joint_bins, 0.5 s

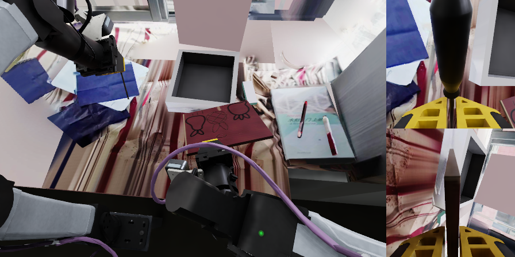R joints 72 65 34 -21 48 -53, 196 -16 151, 83 18 -53, 49 21 85, 8. L joints 7 94 84 -57 14 -3, 381 231 194, 39 -21 -89, 6 -97 25, 3. Camera 54 -5 571, 41 7 -91, 8 -100 -4

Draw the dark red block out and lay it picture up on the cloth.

120 145 120 148 117 129 0 122 118 102 113 118 93 0
